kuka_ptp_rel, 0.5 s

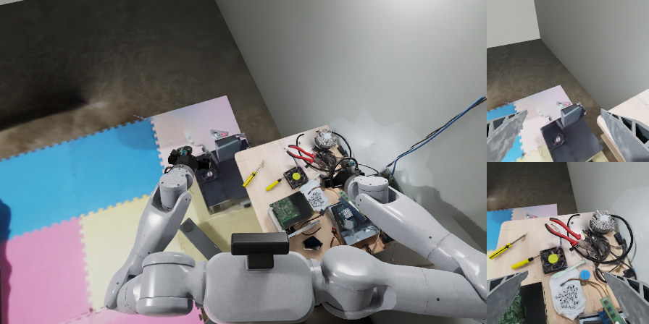R joints -43 12 17 -131 100 25 -21, 364 -296 261, 59 15 -80, 20 -98 -4, 82. L joints 97 -56 -82 -127 -51 51 28, 458 190 266, 82 -14 -56, -16 -99 1, 83. Camera -20 43 1268, 40 -2 -92, -2 -100 2

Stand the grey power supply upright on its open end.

R: PTP_REL {A1 1.45, A2 -10.68, A3 -6.58, A4 -1.00, A5 16.47, A6 -23.02, A7 -17.46}
